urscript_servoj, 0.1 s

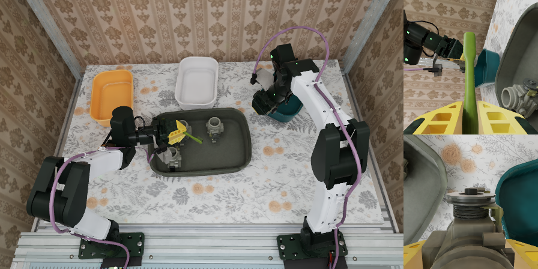R joints 8 110 100 -61 -9 -26, 425 -191 162, 28 22 -93, 63 -78 0, 59. L joints -16 88 36 36 65 94, 307 80 186, 19 -98 -12, -21 8 -98, 12. Camera -154 -19 956, 50 4 -86, 1 -100 -5
servoj([0.1360, 1.9203, 1.7515, -1.0696, -0.1632, -0.4534]) # right
rq_move(95) # right
servoj([-0.2803, 1.5416, 0.6354, 0.6311, 1.1359, 1.6430]) # left
rq_move(223) # left

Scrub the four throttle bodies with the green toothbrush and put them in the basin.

servoj([0.1797, 1.7731, 1.6617, -0.9580, -0.3284, -0.8010]) # right
rq_move(207) # right
servoj([-0.2984, 1.5363, 0.6574, 0.5644, 1.1206, 1.6185]) # left
rq_move(255) # left
